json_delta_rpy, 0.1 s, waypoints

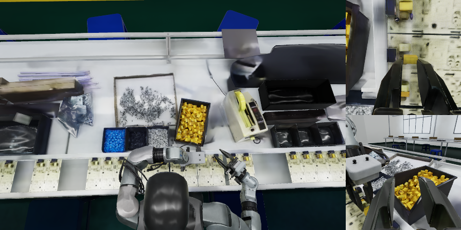R 222 -204 209, 68 73 10, 73 -68 0, 28. L 202 -86 106, 1 -34 -94, -100 -3 0, 16. Camera 78 3 1079, 34 -1 -94, 1 -100 1

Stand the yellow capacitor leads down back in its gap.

{"right": {"position": {"x": -0.7, "y": -0.2, "z": -1.0}, "rotation": {"roll": 0.0, "pitch": 0.3, "yaw": -0.3}, "grip": 0.36}, "left": {"position": {"x": -3.0, "y": 0.8, "z": -4.8}, "rotation": {"roll": 0.0, "pitch": 0.5, "yaw": 0.5}, "grip": 0.00}}
